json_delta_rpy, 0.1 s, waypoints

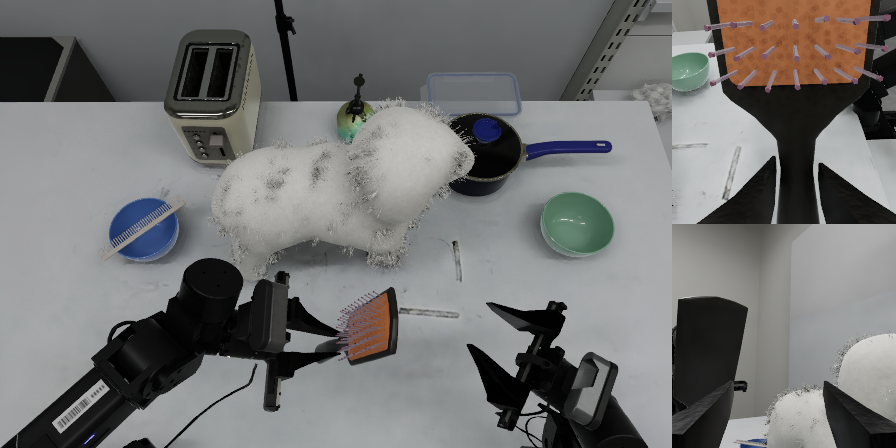R 172 -178 303, 44 78 44, 87 -50 2, 56. L 165 8 249, -1 -91 -41, -100 3 -4, 23. Camera 19 -19 895, 45 3 -89, 1 -100 -3

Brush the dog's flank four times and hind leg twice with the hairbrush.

{"right": {"position": {"x": -19.5, "y": 39.9, "z": -1.5}, "rotation": {"roll": -7.5, "pitch": -3.2, "yaw": 16.0}}, "left": {"position": {"x": -10.6, "y": -36.7, "z": 59.2}, "rotation": {"roll": -20.4, "pitch": -4.9, "yaw": -4.4}, "grip": 0.00}}
